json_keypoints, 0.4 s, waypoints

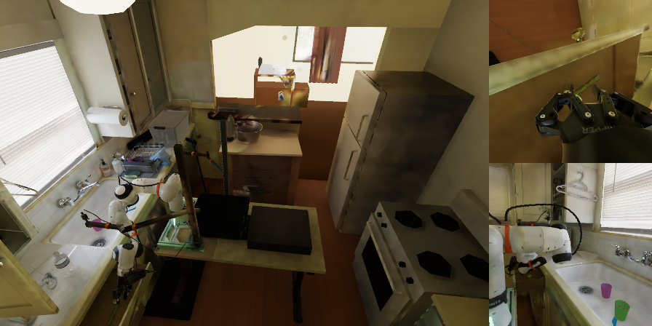R 160 623 -134, 6 56 -82, 24 79 56, 47. Camera -690 1269 1427, 10 -81 -57, -99 -13 0
{"arm": {"points": [153.5, 555.1, -34.9, 152.5, 596.4, -152.5, 168.5, 649.4, -114.9]}}

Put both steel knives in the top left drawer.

{"arm": {"points": [185.9, 414.5, 52.0, 186.6, 439.7, -69.9, 194.3, 498.1, -39.8]}}
